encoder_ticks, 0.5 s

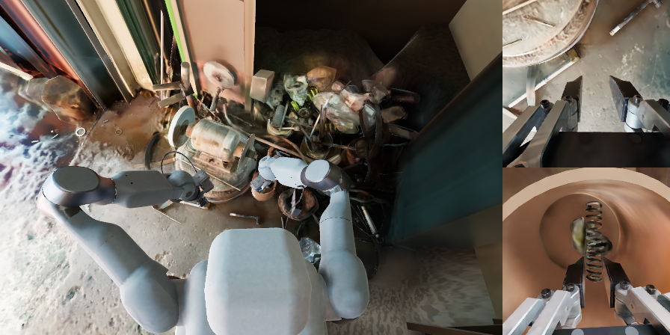R joints 11 82 -107 54 20 -6 -34, 531 -85 72, 13 3 -99, 75 65 12, 19. L joints -47 -47 119 -111 -102 33 -10, 389 190 269, 11 -13 -99, -76 -65 0, 29. Camera 10 18 1503, 39 -3 -92, -3 -100 2
2174,2981,829,2662,2271,1982,1665,19,1512,1513,3397,784,891,2419,1937,29

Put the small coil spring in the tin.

2133,2977,877,2624,2222,1987,1650,0,1512,1513,3397,784,891,2419,1937,30
